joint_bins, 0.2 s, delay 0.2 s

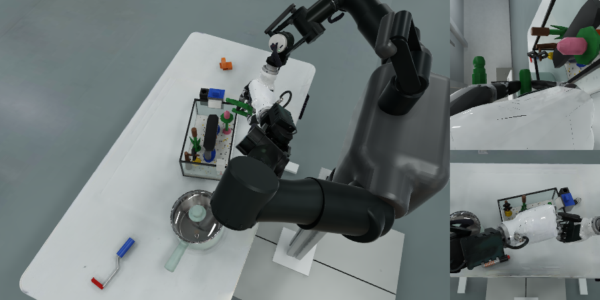R joints 84 -44 -8 99 66 -33 -24, 374 -67 179, 50 85 -19, -5 -19 -98, 13, tips -30 106 191, -30 155 202, -32 117 142, -51 122 141, -69 129 139. L joints -113 30 22 -124 106 1 27, 314 -31 262, 44 -20 -88, 5 -97 24, 36, tips 12 95 200, 12 162 210, 20 115 147, 38 118 146, 56 125 146. Camera 148 525 1002, 21 -46 -86, -91 -41 0

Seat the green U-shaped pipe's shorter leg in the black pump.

128 128 128 128 128 128 128 0 128 128 128 128 128 128 128 128 128 128 128 128 128 128 128 129 123 128 131 131 127 130 83 128 128 128 128 128 128 128 128 128 128 128 128 128 128 128
